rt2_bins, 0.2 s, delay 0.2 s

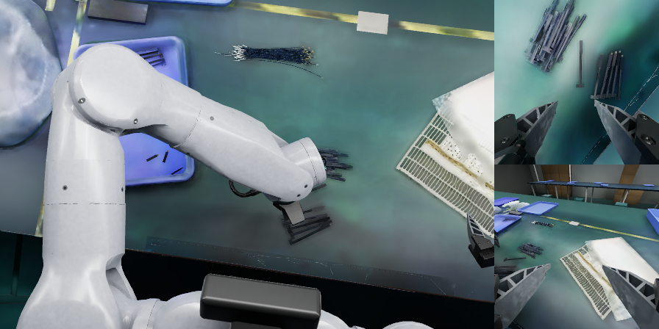R 254 -402 184, 78 29 -55, 35 -94 1, 81. L 252 -27 56, 0 0 -100, -87 -50 0, 59. Camera 91 16 1081, 21 3 -98, 13 -99 0

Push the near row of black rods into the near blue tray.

0 128 128 128 128 128 128 6 124 108 120 128 127 127 69
